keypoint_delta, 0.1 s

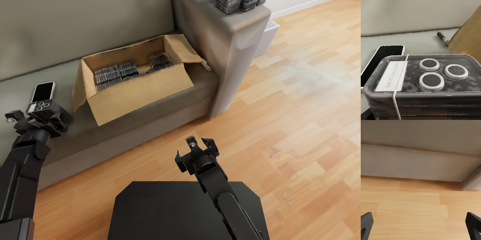R 39 530 186, -28 57 77, 88 -15 44, 99. L -493 462 290, -20 18 96, 98 -1 20, 84. Base. Camera 520, 0 87 50, 100 0 0

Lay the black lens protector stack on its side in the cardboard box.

R500500500500500500500500500 L502461501464536482544536499 B500500500
